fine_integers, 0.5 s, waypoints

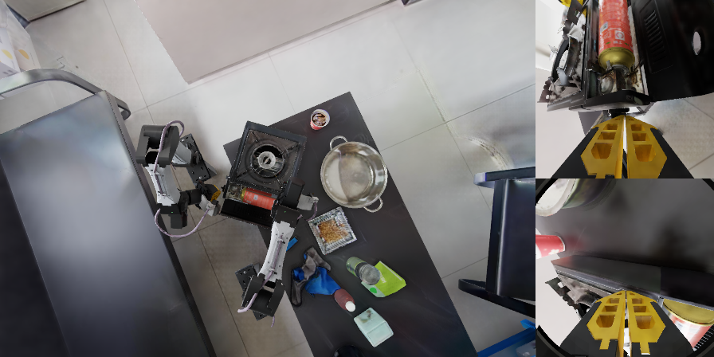R 304 8 95, 31 31 -90, -60 -67 -43, 0. L 42 123 62, 75 -15 -65, -60 -56 -57, 0. Camera 180 -14 1217, 6 9 -99, 90 -44 1
30427,832,9546,-25366,9758,-2484,0,4202,12316,6162,-22862,13003,-11572,0

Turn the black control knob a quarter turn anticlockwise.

30408,786,9490,-25433,9722,-2520,0,4878,12618,6134,-22543,13047,-11818,0
